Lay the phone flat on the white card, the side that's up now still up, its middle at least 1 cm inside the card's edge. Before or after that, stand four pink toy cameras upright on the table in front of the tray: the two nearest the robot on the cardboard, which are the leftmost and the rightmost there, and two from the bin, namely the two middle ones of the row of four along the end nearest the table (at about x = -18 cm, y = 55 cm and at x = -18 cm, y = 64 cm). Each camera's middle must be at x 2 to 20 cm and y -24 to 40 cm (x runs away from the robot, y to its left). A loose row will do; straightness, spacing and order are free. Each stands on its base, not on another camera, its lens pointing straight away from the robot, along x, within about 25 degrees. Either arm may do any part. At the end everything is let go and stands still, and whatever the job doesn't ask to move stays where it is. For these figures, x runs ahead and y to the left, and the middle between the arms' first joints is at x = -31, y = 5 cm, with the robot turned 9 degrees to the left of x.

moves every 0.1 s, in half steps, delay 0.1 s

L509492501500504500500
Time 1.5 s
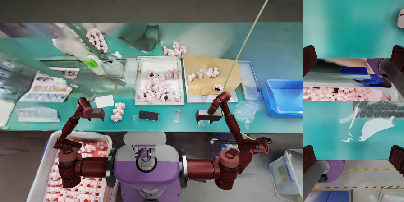C561 R592800370498600499600502495092e645774316 L390796379500600501600500496092e343778329

R501496504 L510486505501508502500
R503496503 L539472509501522502500e495460544
L563460511500534500500e502444565
L587464518501548502500
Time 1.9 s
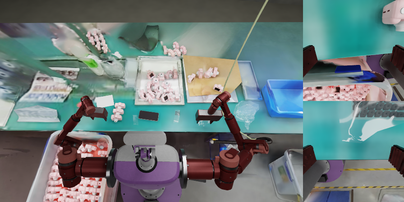C561 R592800370498600499600502495092e645774316 L398792379500600501598500482092e345774335

L607476519501558502500
L616488520500560500500e550450576
L620494521500560500500e551444573
L616494522501560502500
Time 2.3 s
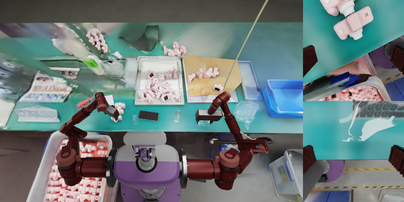C561 R592800370498600499600502495092e645774316 L419789382501600500584499446092e354766350

L618496522501560502500
L623498522500562500500
L623500522500562500500e581452550
L614508521500558500500e577456538
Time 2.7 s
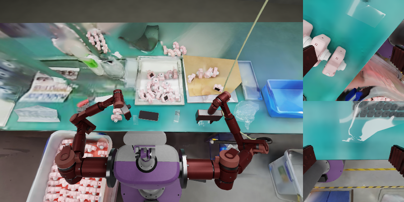C561 R592800370498600499600502495092e645774316 L445788385500600500549500413092e372759362

L609514521502556499500
L607526519502554499500
L602534519500550500500
L587534518500542500500
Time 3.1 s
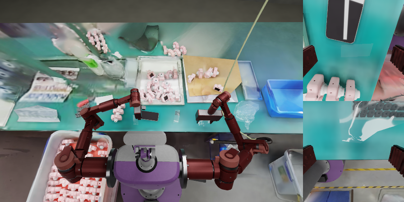C561 R592800370498600499600502495092e645774316 L474793388501600499501499400092e391751369

L576530516500538500500
L547520513501524502500
L525510510503512501500
L508504510
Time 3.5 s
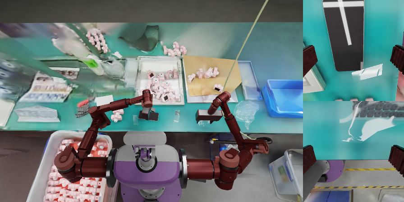C561 R592800370498600499600502495092e645774316 L488799390500600499476499403092e404749370

L497500510
L494498506
L494500506
L494500508
L496500506
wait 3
